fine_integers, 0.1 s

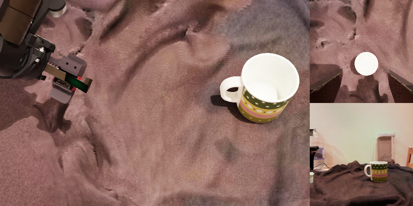R 366 -101 77, 43 -12 -89, -27 -96 0, 58. Camera 62 -317 630, 45 11 -88, 23 -97 0
36570,-10128,7708,29701,-4131,7045,5805

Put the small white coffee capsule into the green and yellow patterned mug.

37564,-10512,6109,29541,-4139,7165,5830
